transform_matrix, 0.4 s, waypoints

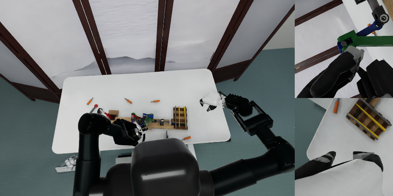R 392 -348 219, -18 11 -98, 85 52 -10, 32, tips -18 138 186, -13 183 189, -25 143 149, -46 148 144, -68 151 138. L 400 -6 146, 88 -47 -9, 12 40 -91, 13, tips 45 123 189, 46 178 195, 49 130 149, 69 135 140, 89 138 130. Camera -7 12 1143, 47 -3 -88, -7 -100 0
right matrix: -0.500 0.846 -0.185 0.392 0.846 0.523 0.108 -0.348 0.188 -0.102 -0.977 0.219; gripper: 0.032; thumb: -0.018 0.138 0.186; index: -0.013 0.183 0.189; middle: -0.025 0.143 0.149; ring: -0.046 0.148 0.144; little: -0.068 0.151 0.138
left matrix: -0.467 0.124 0.876 0.400 -0.784 0.400 -0.475 -0.006 -0.409 -0.908 -0.090 0.146; gripper: 0.013; thumb: 0.045 0.123 0.189; index: 0.046 0.178 0.195; middle: 0.049 0.130 0.149; ring: 0.069 0.135 0.140; little: 0.089 0.138 0.130

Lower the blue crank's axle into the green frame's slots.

right matrix: -0.499 0.847 -0.185 0.392 0.846 0.522 0.109 -0.348 0.189 -0.102 -0.977 0.219; gripper: 0.039; index: -0.013 0.182 0.189
left matrix: -0.472 0.112 0.875 0.400 -0.786 0.396 -0.475 -0.006 -0.400 -0.911 -0.099 0.139; gripper: 0.000
